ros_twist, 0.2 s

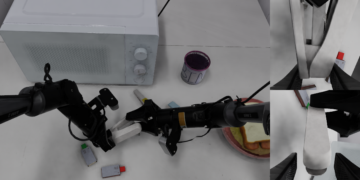R 310 -3 93, 11 91 -41, 12 39 91, 50. L 263 72 68, -13 -42 -90, -81 -48 34, 37. Camera 5 6 708, 56 -1 -83, 1 -100 2

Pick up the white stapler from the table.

right_twist: {linear: {x: 0.000, y: 0.021, z: -0.011}, angular: {x: 0.00, y: 0.00, z: 0.00}}
right_gripper: {position: 0.050}
left_twist: {linear: {x: 0.000, y: 0.000, z: 0.000}, angular: {x: 0.00, y: 0.00, z: 0.00}}
left_gripper: {position: 0.025}
